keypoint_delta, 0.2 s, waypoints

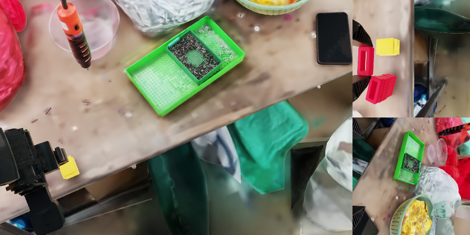R 361 752 346, -68 58 45, 57 1 82, 94. L -269 904 222, -9 97 23, -93 0 -37, 45. Camera 986, 0 94 34, 100 0 0

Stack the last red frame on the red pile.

L454497479511500514506501491
